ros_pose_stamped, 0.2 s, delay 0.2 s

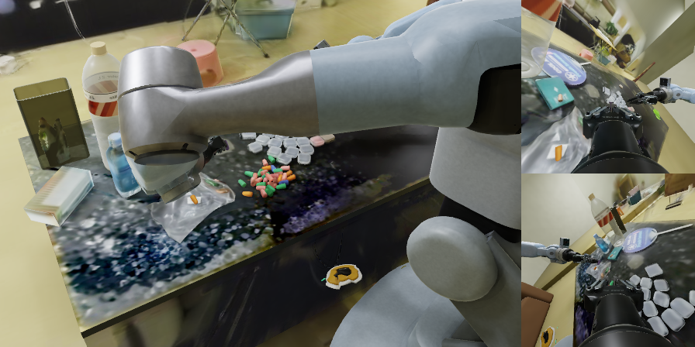R 546 -32 109, 27 83 -48, 65 -53 -55, 16. L 570 98 106, 38 -83 -42, -55 -56 62, 4. Camera -129 682 762, 54 -55 -64, -71 -71 1
right_pose: {position: {x: 0.5456, y: -0.0319, z: 0.1094}, orientation: {x: -0.824, y: -0.244, z: -0.290, w: 0.420}}
right_gripper: {position: 0.0164}
left_pose: {position: {x: 0.5701, y: 0.0981, z: 0.1062}, orientation: {x: 0.827, y: -0.164, z: 0.314, w: 0.437}}
left_gripper: {position: 0.0044}

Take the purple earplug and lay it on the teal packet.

right_pose: {position: {x: 0.5858, y: -0.0690, z: 0.0955}, orientation: {x: -0.858, y: -0.301, z: -0.268, w: 0.318}}
right_gripper: {position: 0.0613}
left_pose: {position: {x: 0.6099, y: 0.1176, z: 0.0994}, orientation: {x: 0.879, y: -0.197, z: 0.273, w: 0.338}}
left_gripper: {position: 0.0030}
